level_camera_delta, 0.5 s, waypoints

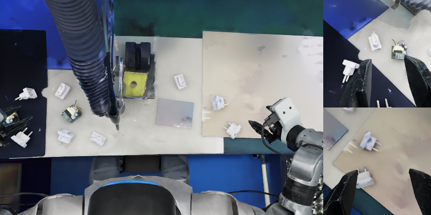R 319 728 57, -40 79 47, 82 8 57, 60. L -289 719 56, 58 62 54, 71 -5 -70, 34. Camera 857, 8 99 10, 100 -8 0

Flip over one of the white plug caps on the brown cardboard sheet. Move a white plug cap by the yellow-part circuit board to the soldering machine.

R477553467464477464501 L601553464501574503499
